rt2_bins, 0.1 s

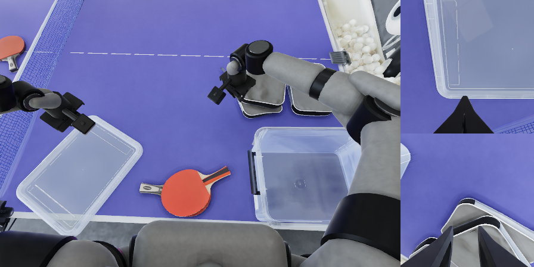R 480 -99 162, -8 -19 -98, 72 67 -19, 26. L 338 411 188, 1 0 -100, -87 50 -1, 0. Camera 49 12 775, 42 2 -91, 4 -100 0

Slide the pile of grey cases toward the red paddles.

0 128 124 121 125 131 132 199 128 128 128 128 128 128 255
